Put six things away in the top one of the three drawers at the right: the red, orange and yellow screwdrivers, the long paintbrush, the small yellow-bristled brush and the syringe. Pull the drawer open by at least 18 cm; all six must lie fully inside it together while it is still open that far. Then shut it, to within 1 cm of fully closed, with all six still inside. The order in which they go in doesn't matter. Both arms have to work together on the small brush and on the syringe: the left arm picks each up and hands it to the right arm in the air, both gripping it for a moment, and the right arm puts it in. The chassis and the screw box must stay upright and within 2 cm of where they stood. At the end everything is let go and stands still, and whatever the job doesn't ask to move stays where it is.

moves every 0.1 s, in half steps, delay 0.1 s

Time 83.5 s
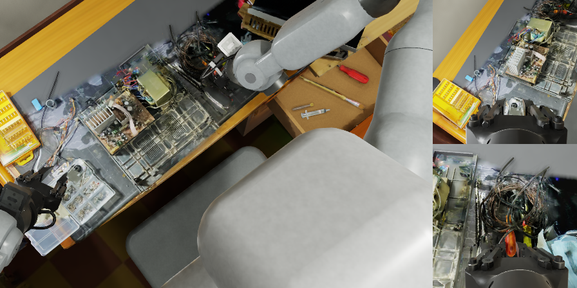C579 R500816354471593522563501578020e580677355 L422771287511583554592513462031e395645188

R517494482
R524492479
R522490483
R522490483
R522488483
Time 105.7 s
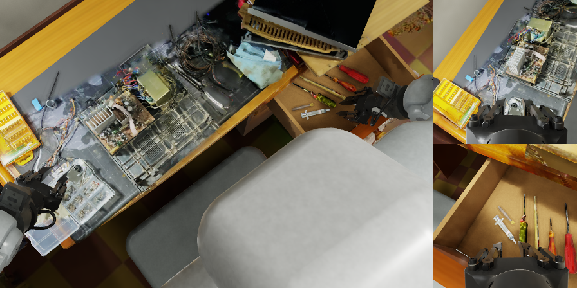C579 R582833333455589510531505595031e630676321 L422771287511583554592513462032e395645188

R509454466498498508500e537468434
R506480485e517486468
R503496495
hold
R500500496
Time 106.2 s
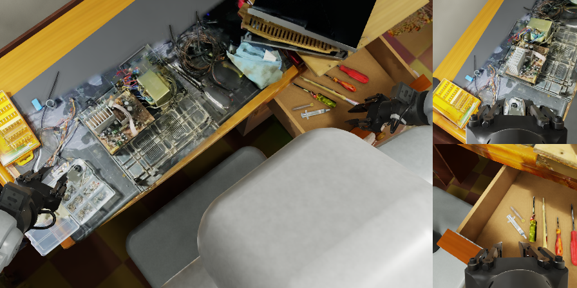C579 R583828329452587508530507595031e637670309 L422771287511583554592513462032e395645188

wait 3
R512496507500502500500e506496490
R541488529507508500500e516492465
R583478559516518500500e530488430
R619470566522526502500e542492395
R640470554528532503500e544506363
R640480519526538506500e540528340
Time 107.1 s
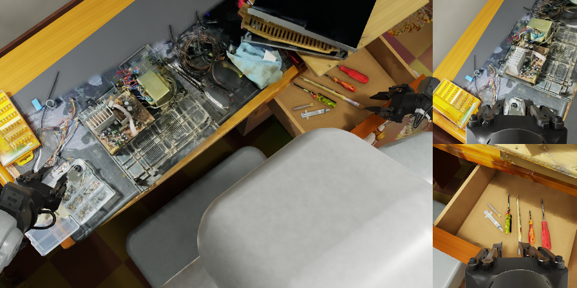C579 R602822340453584528543495590031e642671291 L422771287511583554592513462032e395645188

R623500478521540512500e526554327
R587524445518540517500e509580326
R544550419513538522500e488598337
R496564405509532524500e471606357
R464568411507526523500e462600384
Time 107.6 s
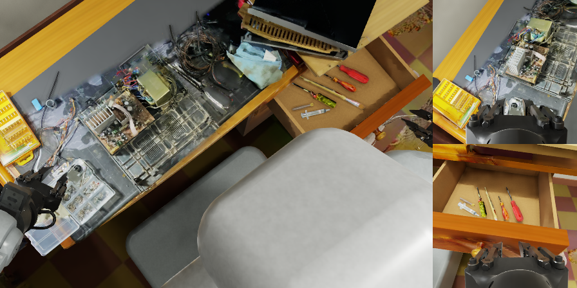C579 R619829326453571552569493572031e645685255 L422771287511583554592513462032e395645188

R451558429504520521500e461582416
R460536458503512514500e471552450
R483514485501506505500e487522478
R498504499
hold
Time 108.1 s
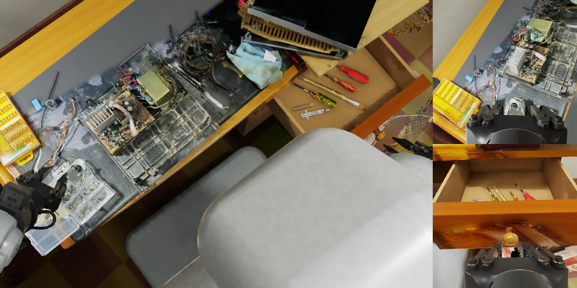C579 R611837315451566557575499566031e639699241 L422771287511583554592513462032e395645188

hold
R503500502
R503500502
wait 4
R496508507500500500516
R490516513500500500516
R484520519500500500511e486530489
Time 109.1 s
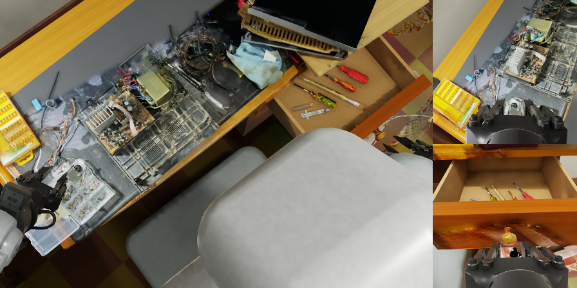C579 R611838317451566558576499565044e638701241 L422771287511583554592513462032e395645188

R484520519e483534485
R485516521
R486518520
R484520519
R487516513
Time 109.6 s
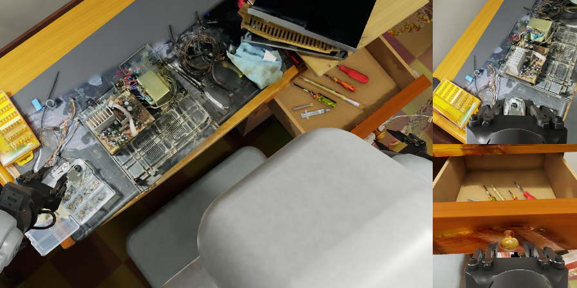C579 R607843321451566558576499565046e636707240 L422771287511583554592513462032e395645188

R493506508502498501460e491516492
R499502502500498500460e492510490
R504502500501502498465
R503502499501502498468
R503502499500502500468
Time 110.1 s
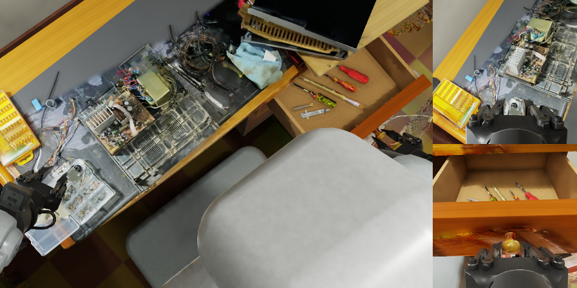C579 R606844322451565558575498566033e635709239 L422771287511583554592513462032e395645188

R503502499500500500468
R495502509
R487500518
R482500526
R480500530
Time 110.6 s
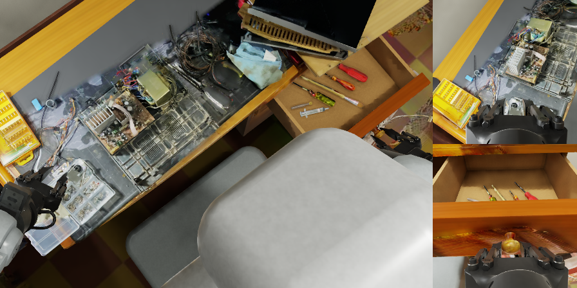C579 R604844324451565558576499565033e635710240 L422771287511583554592513462032e395645188

R478500529
R478500529
R481500528
R482500526
R481500528
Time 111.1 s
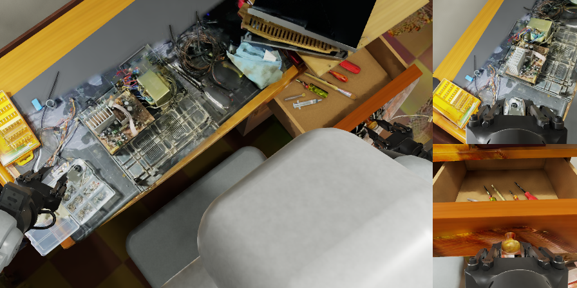C579 R600844330451565558576499565033e635712242 L422771287511583554592513462032e395645188

R481500528
R479500527e496514507
R481500528
R481500528
R481502528
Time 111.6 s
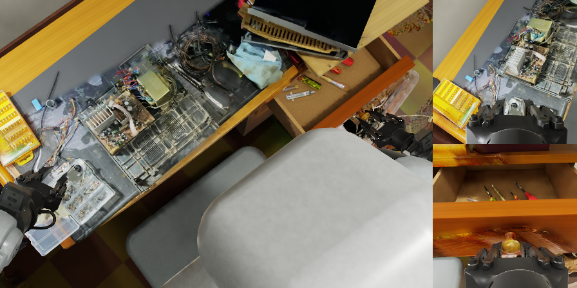C579 R595844337451565558576499566033e634714244 L422771287511583554592513462032e395645188

R481502528
R482500526
R483500525
R483502525
R482502526
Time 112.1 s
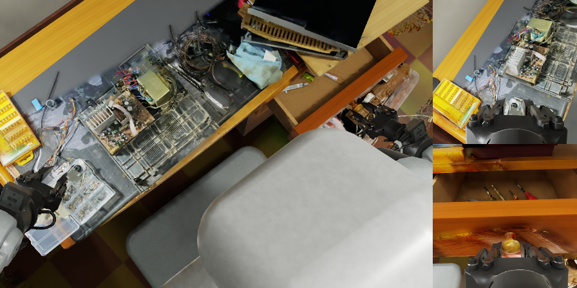C579 R591844342451565558576499566033e634716246 L422771287511583554592513462032e395645188

R482500526
R482500526
R482502526
R482502526
R482500526
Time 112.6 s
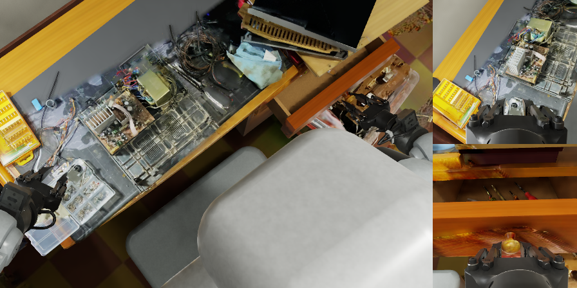C579 R586844349451565558575499566033e633719249 L422771287511583554592513462032e395645188

R483502525
R483502525
R482500526
R483502525
R483502525
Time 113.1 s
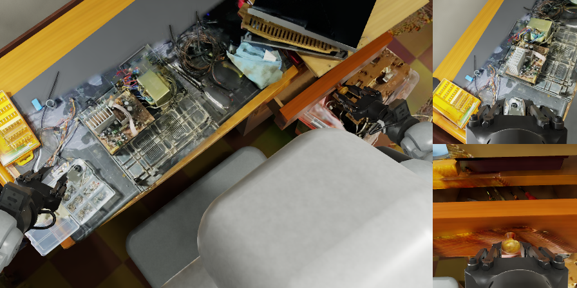C579 R581844355451565558575499566033e632722253 L422771287511583554592513462032e395645188

R482502526
R483502525
R483502525
R484502523
R483502525
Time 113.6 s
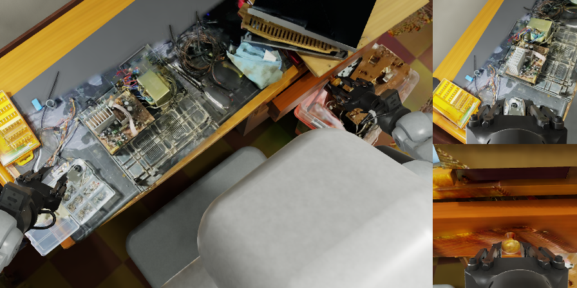C579 R577844361451565558575499566033e631725256 L422771287511583554592513462032e395645188

R483502525
R483502525
R483502525
R483502525
R483502525
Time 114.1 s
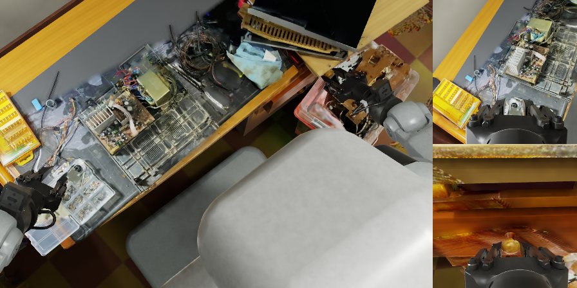C579 R572844367451565558575499566033e630728260 L422771287511583554592513462032e395645188

R484502523
R490502513
R497502505498500499518
R500502500498500499518
R500500500500500500516
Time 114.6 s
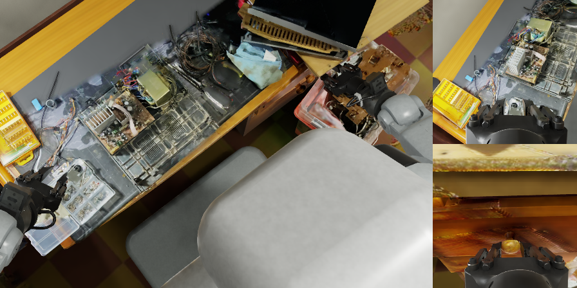C579 R571845369451566558576499565044e629730262 L422771287511583554592513462032e395645188

R497498501502500501506
hold
hold
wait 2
R504490493
R511482486
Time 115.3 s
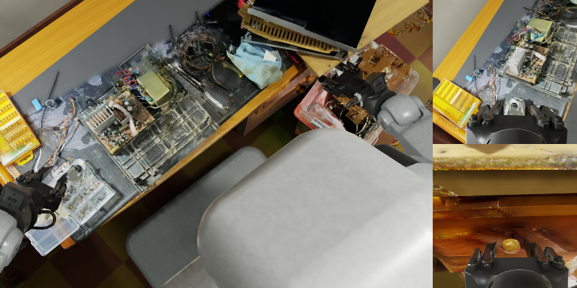C579 R570844369451565558576499565050e629729261 L422771287511583554592513462032e395645188

R516480481
R517480482
R517478482
R517478482
R516480481
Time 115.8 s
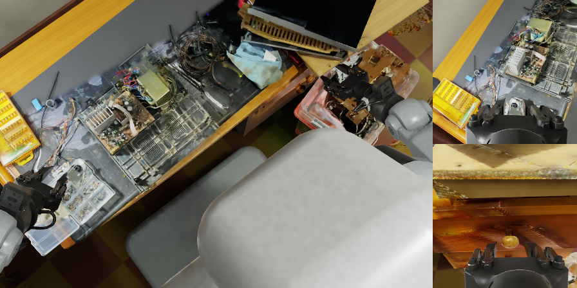C579 R574839365451565558576499565050e632724258 L422771287511583554592513462032e395645188

R516480481
R509486489
R505494496
hold
hold
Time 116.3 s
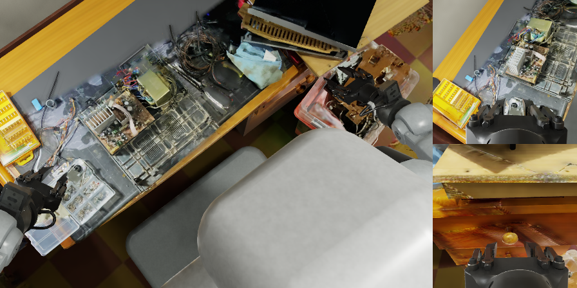C579 R576837362451565558576499565050e634721255 L422771287511583554592513462032e395645188

hold
hold
hold
hold
hold
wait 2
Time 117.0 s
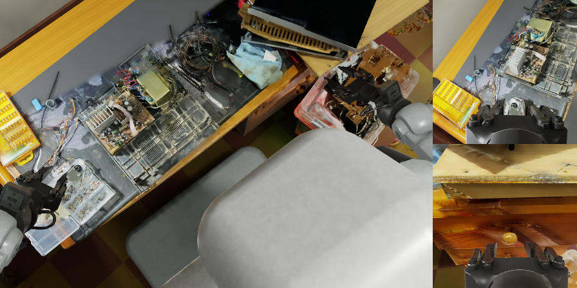C579 R576836362451565558576499565050e634721255 L422771287511583554592513462032e395645188

hold
hold
hold
hold
hold
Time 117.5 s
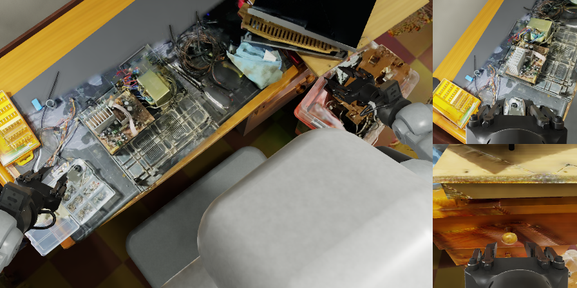C579 R576836362451565558576499565050e634721255 L422771287511583554592513462032e395645188

done
